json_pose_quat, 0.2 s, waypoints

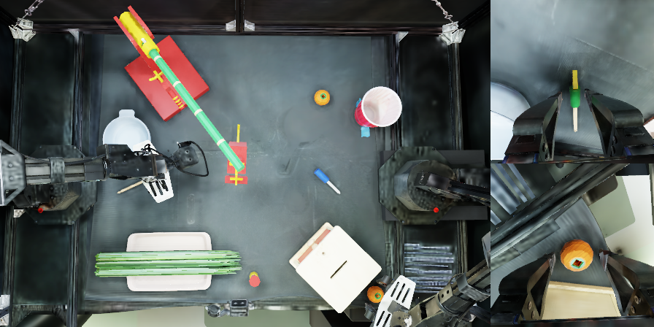R -286 -360 18, -1 1 -100, -87 49 1, 58. L 25 228 15, -6 13 -99, -91 -41 0, 30. Camera -6 4 1005, 6 -2 -100, 0 -100 2
{"right": {"position": [-0.286, -0.360, 0.018], "rotation": [0.003, 0.503, -0.865, -0.007], "gripper": 0.058}, "left": {"position": [0.025, 0.228, 0.015], "rotation": [0.038, -0.839, 0.540, 0.059], "gripper": 0.030}}

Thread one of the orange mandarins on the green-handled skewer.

{"right": {"rotation": [0.002, 0.503, -0.864, -0.007], "gripper": 0.054}, "left": {"position": [0.023, 0.228, 0.014], "rotation": [0.040, -0.837, 0.543, 0.059], "gripper": 0.025}}
